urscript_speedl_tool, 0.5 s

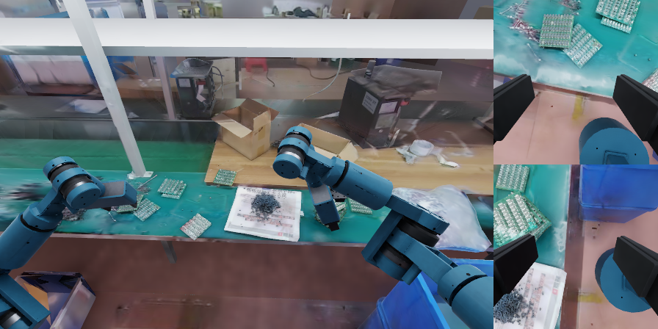R 240 551 426, 44 90 1, 1 0 -100, 72. L -403 585 493, -7 90 43, 99 0 16, 72. Base. Camera 746, 0 64 77, 100 0 0

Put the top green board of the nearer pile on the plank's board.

speedl(in_tool([0.000, 0.000, 0.000, 0.00, 0.00, 0.00]), a=5) # right
rq_move(0) # right
speedl(in_tool([0.000, 0.000, 0.000, 0.00, 0.00, 0.00]), a=5) # left
rq_move(0) # left
set_base([0.040, -0.029, 0.000])
